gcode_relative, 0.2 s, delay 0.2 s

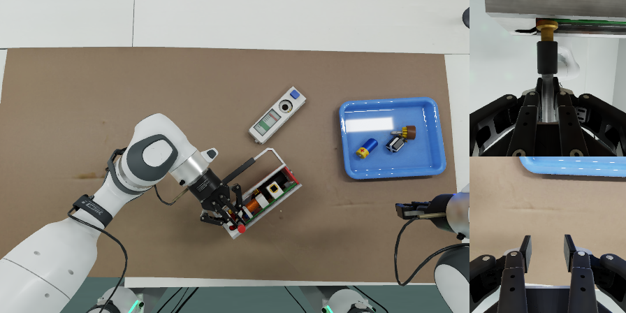R 388 -439 221, 0 0 -100, 10 -100 0, 38. L 341 -19 194, -72 -64 -25, 67 -75 -2, 14. Camera 440 -9 867, 11 1 -99, 1 -100 0

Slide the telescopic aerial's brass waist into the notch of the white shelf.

T1 G91 G1 X0.0 Y0.0 Z0.0 A0.0 B0.0 C0.0 S38.6
T2 G91 G1 X-0.3 Y0.0 Z-0.5 A-0.4 B-0.2 C0.3 S0.3
